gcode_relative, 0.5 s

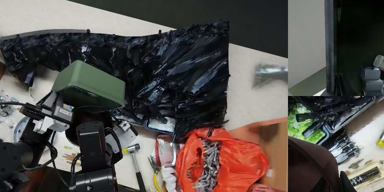R 389 -100 209, 45 2 -89, -55 -78 -30, 14. L 474 25 362, 99 -15 5, -10 -86 -51, 3. Camera 348 -131 890, 27 -8 -96, 19 -97 13

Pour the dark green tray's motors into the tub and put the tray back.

T1 G91 G1 X0.6 Y0.3 Z0.4 A0.1 B-0.2 C0.0 S8.1
T2 G91 G1 X-8.9 Y-0.9 Z-1.0 A0.4 B-5.2 C0.2 S0.0
